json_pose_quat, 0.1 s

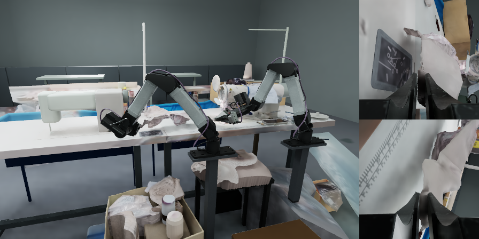R 334 84 60, 19 90 -39, 13 37 92, 9. L 316 551 64, 94 -33 -10, 0 -31 95, 9. Camera -827 626 438, 92 -25 -29, -26 -97 0
{"right": {"position": [0.334, 0.084, 0.060], "rotation": [0.045, 0.106, 0.826, 0.552], "gripper": 0.009}, "left": {"position": [0.316, 0.551, 0.064], "rotation": [0.482, 0.663, 0.336, 0.465], "gripper": 0.009}}

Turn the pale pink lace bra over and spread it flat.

{"right": {"position": [0.323, 0.083, 0.048], "rotation": [0.044, 0.109, 0.835, 0.537], "gripper": 0.000}, "left": {"position": [0.310, 0.550, 0.050], "rotation": [0.459, 0.669, 0.355, 0.464], "gripper": 0.000}}
